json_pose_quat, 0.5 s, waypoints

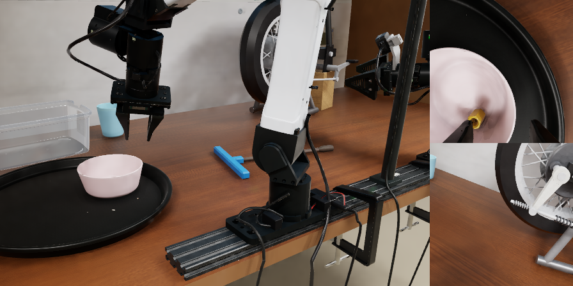R 232 -179 175, 91 40 -8, 41 -89 21, 95. L 271 383 111, 30 2 -95, -38 -91 -14, 36. Camera -407 649 329, 80 -51 -31, -54 -84 -1
{"right": {"position": [0.232, -0.179, 0.175], "rotation": [0.067, -0.697, -0.226, -0.677], "gripper": 0.095}, "left": {"position": [0.271, 0.383, 0.111], "rotation": [0.041, -0.967, 0.204, -0.149], "gripper": 0.036}}

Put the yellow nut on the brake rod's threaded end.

{"left": {"position": [0.279, 0.431, 0.087], "rotation": [-0.028, -0.962, 0.254, -0.096]}}
